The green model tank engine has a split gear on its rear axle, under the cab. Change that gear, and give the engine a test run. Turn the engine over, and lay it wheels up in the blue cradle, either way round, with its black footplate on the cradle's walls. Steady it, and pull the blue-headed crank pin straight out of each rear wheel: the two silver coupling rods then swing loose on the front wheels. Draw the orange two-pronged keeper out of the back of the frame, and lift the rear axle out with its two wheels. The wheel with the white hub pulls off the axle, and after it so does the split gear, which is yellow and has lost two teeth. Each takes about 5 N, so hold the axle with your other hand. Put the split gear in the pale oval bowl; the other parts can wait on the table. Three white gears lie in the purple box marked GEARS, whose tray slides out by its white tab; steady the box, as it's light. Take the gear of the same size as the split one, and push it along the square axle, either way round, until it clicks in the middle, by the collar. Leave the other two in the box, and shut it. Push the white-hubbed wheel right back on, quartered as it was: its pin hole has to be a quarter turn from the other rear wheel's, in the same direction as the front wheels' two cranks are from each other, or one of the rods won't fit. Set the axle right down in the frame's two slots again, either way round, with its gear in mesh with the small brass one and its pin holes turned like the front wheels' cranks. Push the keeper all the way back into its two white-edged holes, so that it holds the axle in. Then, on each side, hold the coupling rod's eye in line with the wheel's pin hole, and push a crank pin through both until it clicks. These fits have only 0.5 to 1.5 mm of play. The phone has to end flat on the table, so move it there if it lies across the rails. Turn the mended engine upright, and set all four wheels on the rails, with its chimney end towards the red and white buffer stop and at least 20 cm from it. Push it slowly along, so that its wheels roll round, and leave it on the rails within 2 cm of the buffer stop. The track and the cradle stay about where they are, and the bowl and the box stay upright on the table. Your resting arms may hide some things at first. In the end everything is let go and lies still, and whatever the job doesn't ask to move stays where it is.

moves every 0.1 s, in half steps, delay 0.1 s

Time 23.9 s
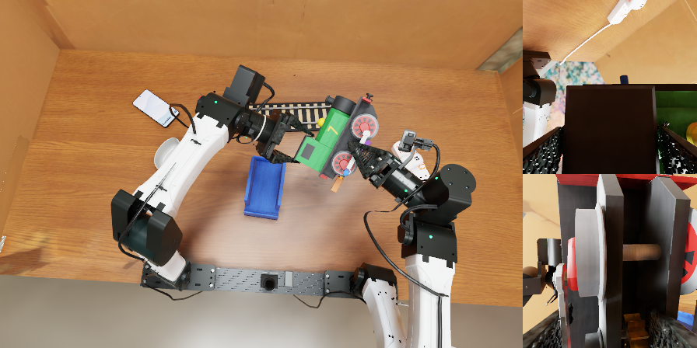C572 R550641311433512573546584529050 L528656315589539478541451577062

L499498494
L499498494
L500498496
hold
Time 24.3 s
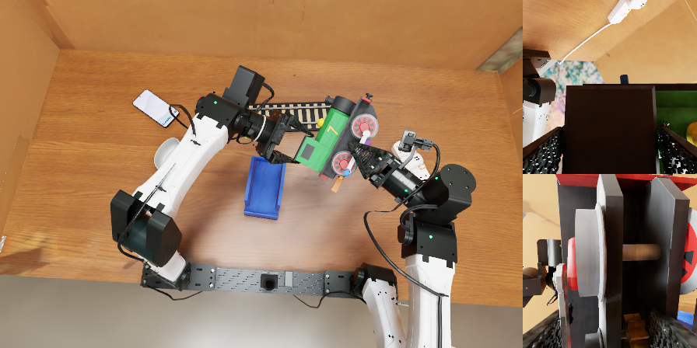C572 R550641311433512573546584529050 L527656314589539478541451577062

hold
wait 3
R500498500500500500514
hold
hold
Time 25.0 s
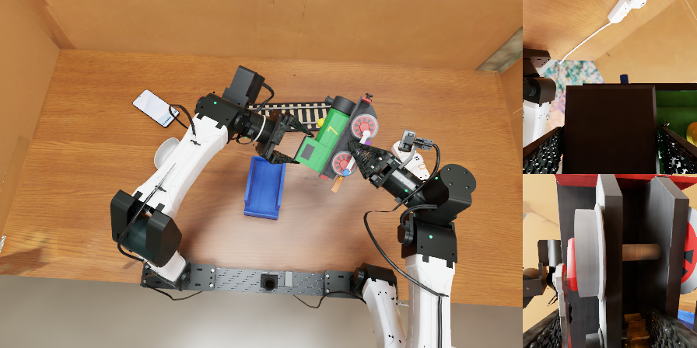C572 R549641311432511572544585528056 L527656314589539478541450577062

R502498502505502495490 L500496496
R502498502507502493490 L500496498
R504498502507502493495
R502498500507502495500
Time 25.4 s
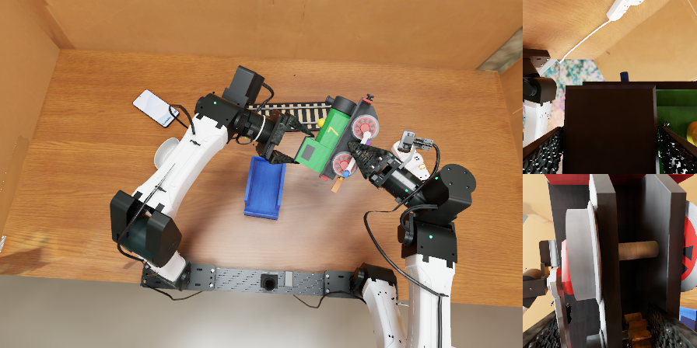C572 R549641311432512572543586527052 L527656314590538477541449576062

R502498500505502495500
R502498500505502495500
hold
R504498502
